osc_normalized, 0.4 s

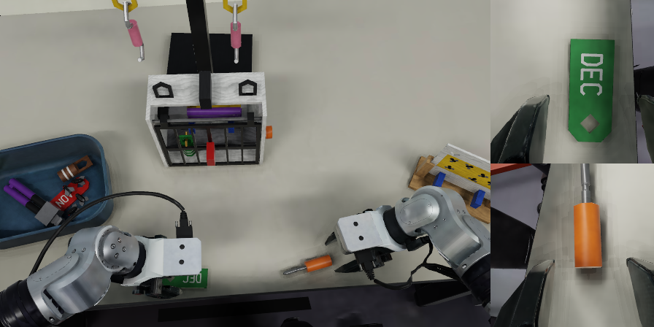R 206 -145 35, -14 60 -79, 98 20 -2, 39. L 192 96 39, -4 -42 -91, -100 7 1, 47. Camera 64 3 709, 41 -2 -91, -6 -100 0

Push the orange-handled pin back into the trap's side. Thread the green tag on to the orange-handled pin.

[-0.029, 0.075, -0.108, 0.000, 0.000, 0.000, 0.06, -0.003, -0.042, -0.115, 0.003, 0.007, -0.006, -0.19]
